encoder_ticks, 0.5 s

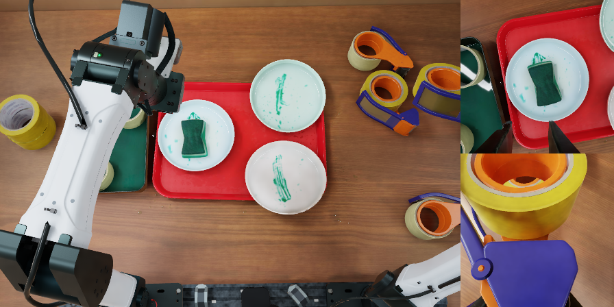R joints -43 114 108 -81 -32 -70, 341 -451 204, 40 36 -85, 48 -86 -14, 39. L joints -14 95 96 -70 0 -1, 365 168 248, 34 -9 -94, -20 -98 2, 25. Camera 27 36 890, 33 1 -94, 0 -100 -2
1559,3347,3272,1125,1682,1252,39,1891,3133,3140,1250,2053,2038,25

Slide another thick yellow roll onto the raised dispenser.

1476,3388,3137,1297,1596,1181,0,1891,3133,3140,1250,2053,2038,26
